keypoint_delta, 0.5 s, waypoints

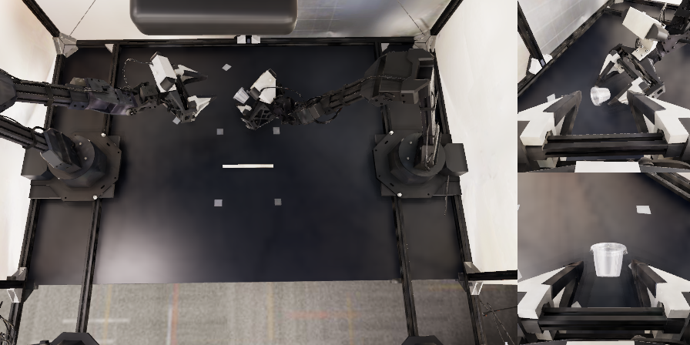R -40 950 524, -70 50 51, 59 1 81, 57. L -133 824 485, 84 36 41, 44 0 -90, 57. Camera 975, 0 96 29, 100 0 0

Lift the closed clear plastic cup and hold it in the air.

R524486477497501498502500505 L500502498501501498495502505
